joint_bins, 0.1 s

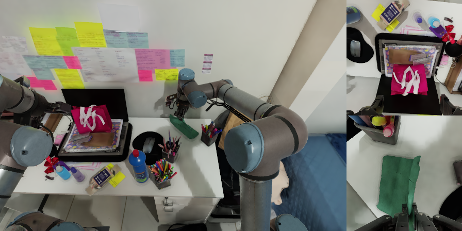R joints 108 -60 82 -111 -88 -32, 600 -46 134, -1 3 -100, -77 64 3, 9. L joints 73 -126 111 -103 -81 -16, 377 453 434, 50 1 -87, -4 100 -1, 88. Camera -97 45 947, 66 -4 -75, -4 -100 2

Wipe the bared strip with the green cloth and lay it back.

128 129 127 129 127 110 0 128 128 128 128 128 128 255
